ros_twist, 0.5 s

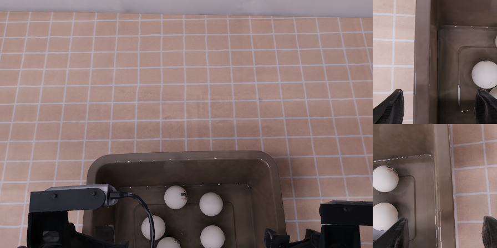R 171 -155 123, 49 18 -85, 4 -98 -18, 54. L 168 131 127, 44 -9 -89, 6 -99 13, 54. Camera 91 -8 709, 40 1 -92, 3 -100 0

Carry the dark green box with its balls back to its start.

right_twist: {linear: {x: 0.000, y: 0.000, z: 0.000}, angular: {x: 0.00, y: 0.00, z: 0.00}}
right_gripper: {position: 0.054}
left_twist: {linear: {x: -0.007, y: 0.027, z: -0.002}, angular: {x: -0.02, y: -0.05, z: 0.01}}
left_gripper: {position: 0.054}
